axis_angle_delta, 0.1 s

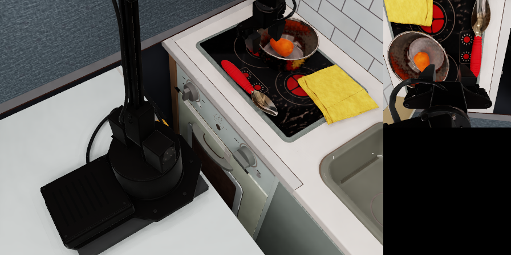R 288 92 74, 15 0 -99, -99 2 -15, 35. Camera -103 -287 570, 30 48 -83, 84 -54 0

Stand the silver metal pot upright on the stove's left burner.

position: -0.2 -0.2 -0.2; rotation: 0.29 0.85 -0.43 0.8; gripper: 3.6
